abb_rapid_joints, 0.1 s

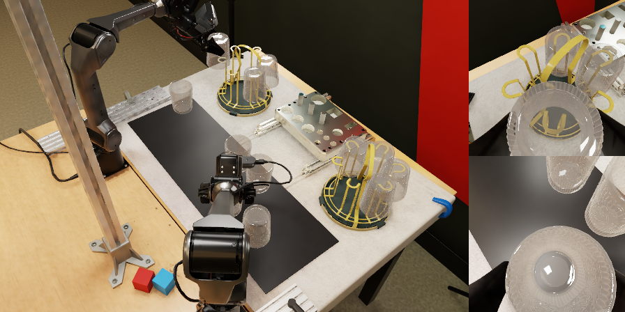R joints 51 68 -27 19 0 -1, 185 -57 73, 36 45 -82, 79 -61 1, 86. L joints 20 94 -80 46 32 38, 457 353 221, 64 -35 -69, -49 -87 -1, 71. Camera -220 -611 969, 41 54 -74, 79 -61 0
T_ROB_R: MoveAbsJ [50.7,68.0,-26.6,18.6,-0.3,-1.1], vmax, fine, tool0;
T_ROB_R: g_MoveTo 85.8;
T_ROB_L: MoveAbsJ [20.0,94.1,-80.3,46.4,32.1,37.9], vmax, fine, tool0;
T_ROB_L: g_MoveTo 70.8;

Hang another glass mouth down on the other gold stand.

T_ROB_R: MoveAbsJ [50.7,67.7,-26.6,18.5,-0.1,-0.8], vmax, fine, tool0;
T_ROB_R: g_MoveTo 43.7;
T_ROB_L: MoveAbsJ [19.7,96.8,-72.1,36.5,32.1,38.7], vmax, fine, tool0;
T_ROB_L: g_MoveTo 30.1;
